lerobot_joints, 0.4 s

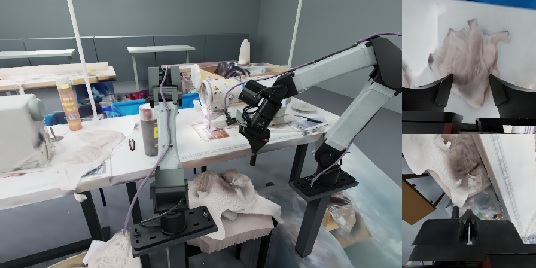R joints 44 70 41 -38 1 -16, 178 -93 67, 29 26 -92, 84 -52 12, 0. L joints -13 144 121 -21 -18 -14, 621 154 45, 73 15 -67, 17 -99 -4, 86. Camera -394 322 480, 83 -31 -46, -35 -94 0
{"right_j1.pos": 44.4, "right_j2.pos": 69.9, "right_j3.pos": 40.9, "right_j4.pos": -37.9, "right_j5.pos": 1.2, "right_j6.pos": -15.5, "right_grip.pos": 0, "left_j1.pos": -12.8, "left_j2.pos": 143.9, "left_j3.pos": 120.7, "left_j4.pos": -21.5, "left_j5.pos": -17.9, "left_j6.pos": -13.9, "left_grip.pos": 99}

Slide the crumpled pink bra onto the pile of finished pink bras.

{"right_j1.pos": 44.3, "right_j2.pos": 69.9, "right_j3.pos": 40.9, "right_j4.pos": -37.9, "right_j5.pos": 0.7, "right_j6.pos": -15.5, "right_grip.pos": 0, "left_j1.pos": -17.6, "left_j2.pos": 137.6, "left_j3.pos": 112.4, "left_j4.pos": -24.5, "left_j5.pos": -22.9, "left_j6.pos": -24.4, "left_grip.pos": 100}
